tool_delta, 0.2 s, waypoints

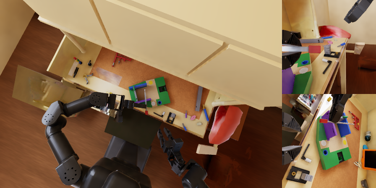R 144 934 -132, -26 69 68, 96 25 10, 31. L 30 972 27, 89 44 -11, -43 90 12, 12. Camera 1126, 0 99 12, 100 0 0

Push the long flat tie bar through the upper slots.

R505493508501499501501 L500500500500500500488
